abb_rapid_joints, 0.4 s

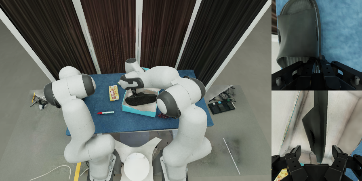R joints 19 20 13 -117 -2 129 67, 474 44 136, -14 -3 -99, -97 -19 14, 68. L joints 14 27 8 -129 -11 168 -15, 531 488 43, 18 9 -98, 4 -100 -9, 6. Camera -149 8 1164, 53 2 -85, 2 -100 0
T_ROB_R: MoveAbsJ [18.8,19.7,12.5,-117.5,-2.3,128.8,66.7], vmax, fine, tool0;
T_ROB_R: g_MoveTo 68.0;
T_ROB_L: MoveAbsJ [14.3,27.5,7.9,-129.4,-11.0,167.9,-15.3], vmax, fine, tool0;
T_ROB_L: g_MoveTo 5.7;

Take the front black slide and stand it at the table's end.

T_ROB_L: MoveAbsJ [14.9,28.1,7.4,-129.3,-11.0,168.4,-15.4], vmax, fine, tool0;
T_ROB_L: g_MoveTo 0.1;
